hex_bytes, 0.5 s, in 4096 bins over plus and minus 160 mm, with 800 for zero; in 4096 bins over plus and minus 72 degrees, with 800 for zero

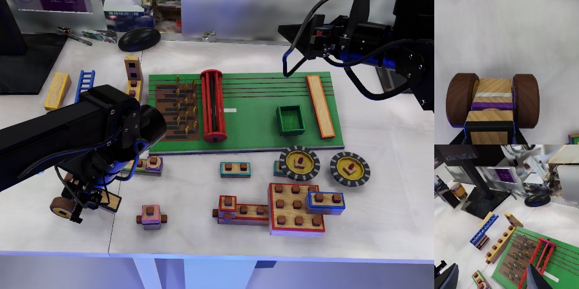R 140 378 486, -77 29 57, 63 45 63, 51. L -213 615 326, -52 85 8, 18 1 98, 31. Camera 700, 4 82 57, 100 -5 0

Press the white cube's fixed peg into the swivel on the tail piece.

84EA8258D69D7C4BC16837A47EE8CB7E5858820FFF
